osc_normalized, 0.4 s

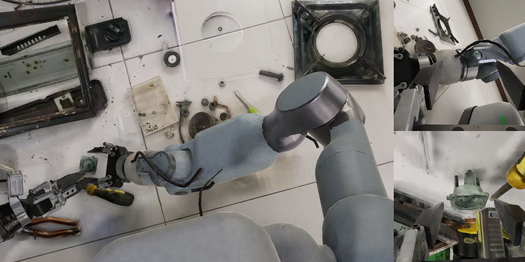R 317 187 44, 28 70 -66, -93 36 -2, 60. L 265 172 248, 28 -95 -16, -38 -26 89, 59. Camera 100 -19 1474, 16 -4 -99, -25 -97 0

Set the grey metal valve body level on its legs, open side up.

[-0.063, -0.148, 0.205, -0.002, -0.001, 0.004, -0.18, 0.000, 0.000, 0.000, 0.000, 0.000, 0.000, -0.18]
